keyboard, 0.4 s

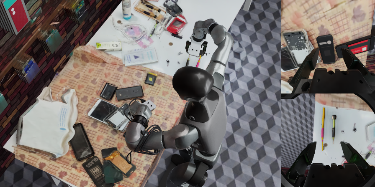R 265 1584 1163, -3 100 -8, -95 0 30, 65. L -2 1643 806, 10 99 6, 69 -2 -73, 60. Camera 1684, 0 86 51, 100 0 0

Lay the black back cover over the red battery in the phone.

L> a3 f4 w5 q6
